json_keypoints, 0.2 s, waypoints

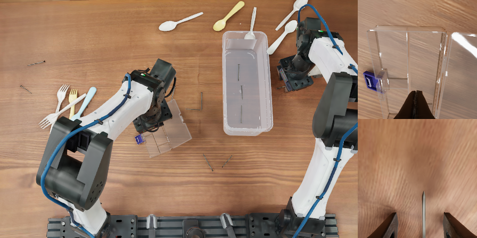R 425 -310 13, 0 1 -100, -95 -30 0, 41. L 287 107 53, -3 2 -100, 38 -93 -3, 0. Camera 33 31 901, 30 0 -95, -2 -100 -1
{"right": {"points": [425.0, -311.3, 133.2, 454.1, -301.4, 13.4, 396.4, -319.6, 13.1]}, "left": {"points": [291.3, 105.0, 173.0, 291.0, 97.6, 52.8, 283.5, 116.2, 53.4]}}

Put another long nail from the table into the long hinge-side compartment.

{"right": {"points": [421.2, -311.3, 127.2, 447.9, -300.7, 7.0, 391.0, -318.6, 7.5]}, "left": {"points": [301.1, 99.9, 215.9, 302.5, 91.6, 95.8, 295.6, 110.4, 96.1]}}
